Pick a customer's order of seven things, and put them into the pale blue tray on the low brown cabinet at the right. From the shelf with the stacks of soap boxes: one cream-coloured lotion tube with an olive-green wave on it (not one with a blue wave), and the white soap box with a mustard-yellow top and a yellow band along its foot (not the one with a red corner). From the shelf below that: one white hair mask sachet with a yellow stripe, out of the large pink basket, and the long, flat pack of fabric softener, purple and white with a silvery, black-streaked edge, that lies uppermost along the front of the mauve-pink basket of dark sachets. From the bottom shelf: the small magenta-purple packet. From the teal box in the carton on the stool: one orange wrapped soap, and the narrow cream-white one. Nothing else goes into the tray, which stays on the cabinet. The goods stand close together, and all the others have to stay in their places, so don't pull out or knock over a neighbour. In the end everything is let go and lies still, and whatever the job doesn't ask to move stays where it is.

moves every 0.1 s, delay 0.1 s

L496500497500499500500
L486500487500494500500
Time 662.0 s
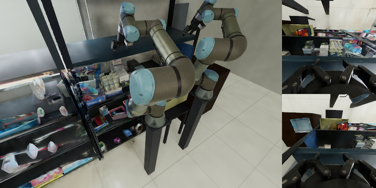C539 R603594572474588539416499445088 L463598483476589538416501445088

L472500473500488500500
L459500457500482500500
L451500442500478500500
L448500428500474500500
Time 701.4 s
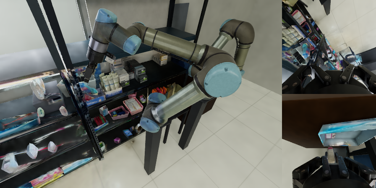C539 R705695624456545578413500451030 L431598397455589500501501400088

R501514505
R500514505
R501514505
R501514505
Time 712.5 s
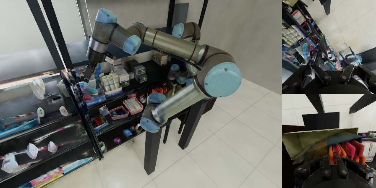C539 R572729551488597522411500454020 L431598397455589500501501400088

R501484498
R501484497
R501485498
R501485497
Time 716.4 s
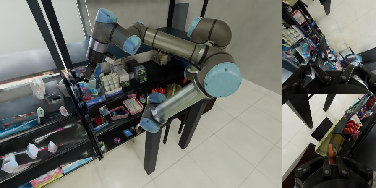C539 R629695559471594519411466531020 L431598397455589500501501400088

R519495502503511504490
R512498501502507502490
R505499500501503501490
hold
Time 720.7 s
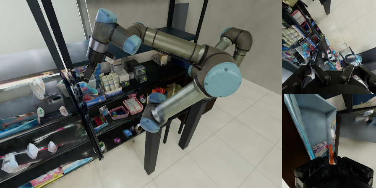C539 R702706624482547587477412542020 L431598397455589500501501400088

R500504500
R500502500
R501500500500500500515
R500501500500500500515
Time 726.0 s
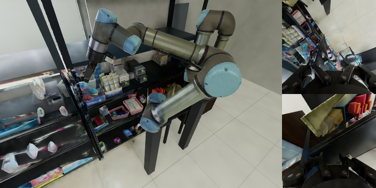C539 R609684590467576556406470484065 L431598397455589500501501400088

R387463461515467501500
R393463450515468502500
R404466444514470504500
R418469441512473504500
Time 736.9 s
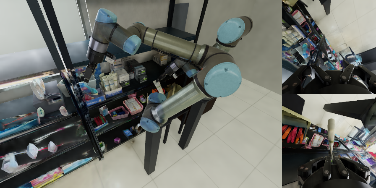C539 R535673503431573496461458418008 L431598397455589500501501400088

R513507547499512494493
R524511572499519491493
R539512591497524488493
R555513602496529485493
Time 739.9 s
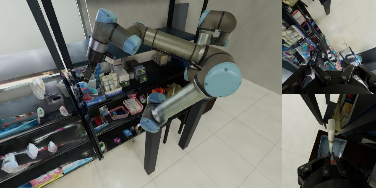C539 R679680618500600499425501566008 L431598397455589500501501400088

R539540571500518501493
R530535553500515501493
R519524532500510501493
R508512514500504500493
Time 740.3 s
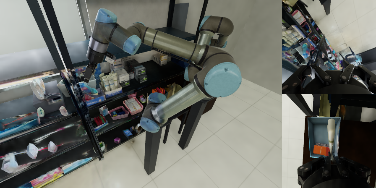C539 R692693642499600499441500581008 L431598397455589500501501400088

R502503504
hold
hold
hold
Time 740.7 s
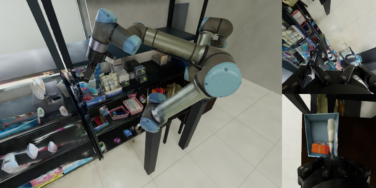C539 R694695644499600499443500582008 L431598397455589500501501400088

hold
R500505502
R501510503
R502514505
R502514505
R502514506
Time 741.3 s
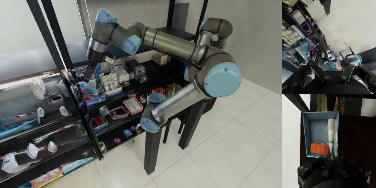C539 R694698645499600499443500582008 L431598397455589500501501400088

R502514506
R502514505
R502514505
R501514504
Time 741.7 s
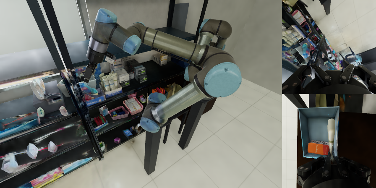C539 R695704647499600499443500582008 L431598397455589500501501400088

R501514503
R500513501
R500513500
R500512499
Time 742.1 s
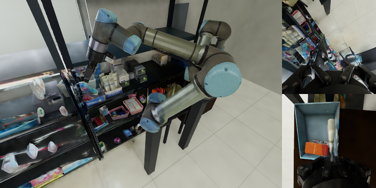C539 R695708648499600499443500582008 L431598397455589500501501400088

R500510499
R500508500
R500507500
R500505500
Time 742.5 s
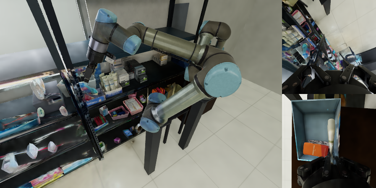C539 R695712648499600499443500582008 L431598397455589500501501400088

hold
R500500500500500500517
R500500500500500500517
R500500500500500500517
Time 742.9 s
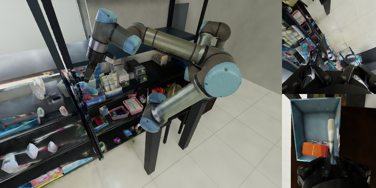C539 R695712648499600499443500582013 L431598397455589500501501400088

R500500500500500500506
hold
hold
hold
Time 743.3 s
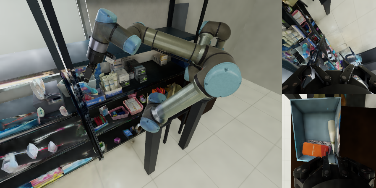C539 R695712648499600499443500582025 L431598397455589500501501400088

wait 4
R500495500
R500490500
R500485500
R501483501
R501483501
R501483501
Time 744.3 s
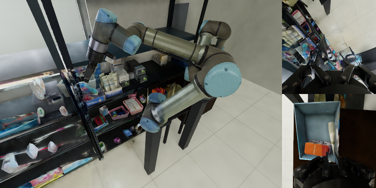C539 R695708648499600499443500582025 L431598397455589500501501400088

R501483501
R501483501
R501483501
R501483501
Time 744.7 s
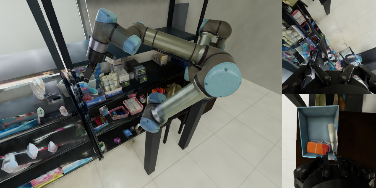C539 R695703648499600499443500582025 L431598397455589500501501400088

R501488501
R501494501
R501498500
R501498500
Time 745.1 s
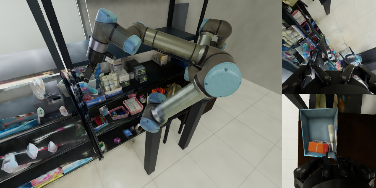C539 R695700648499600499443500582025 L431598397455589500501501400088

R501498500
R501498500
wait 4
R507501494
R527505476500501501500
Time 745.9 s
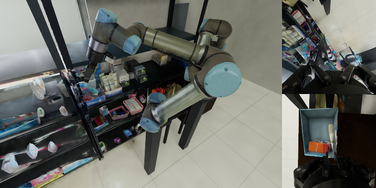C539 R695700648499600499443500582025 L431598397455589500501501400088

R554509449
R576514420500502501500
R583516396
R579518378500502500500
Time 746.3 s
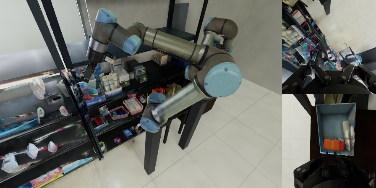C539 R715703628498600499444499583025 L431598397455589500501501400088

R566517367500502500500
R549516366500503500500
R531514375
R515512393501502500500
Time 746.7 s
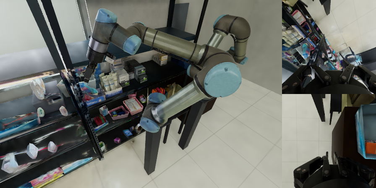C539 R738709581498600499446499584025 L431598397455589500501501400088

R504509418
R499505450
R499502479
R500501495
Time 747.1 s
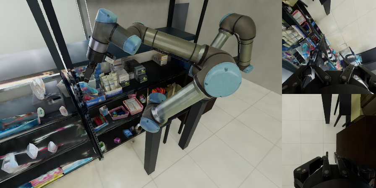C539 R740712554498600500447499585025 L431598397455589500501501400088

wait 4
R502500498500501500500
R509500489500504500500
R520501475501508500500
R531501460503513500500
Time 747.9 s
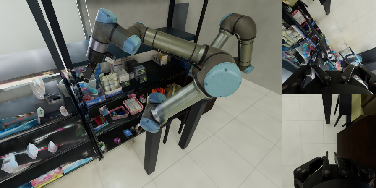C539 R742712551498600500450499586025 L431598397455589500501501400088

R538501446504516499500
R543500432504520498500
R544500418504522498500
R541500405505525497500
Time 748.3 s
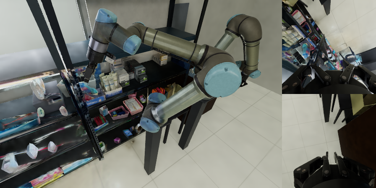C539 R756712530500600505469495595025 L431598397455589500501501400088

R537500393505526496500
R529500384505528496500
R519500376504529496500
R509499372504530495500
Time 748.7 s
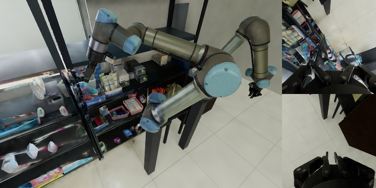C539 R768712492507599510502490599025 L431598397455589500501501400088

R497499370503529494500
R485499372503528494500
R475499378502527494500
R466498386502526494500
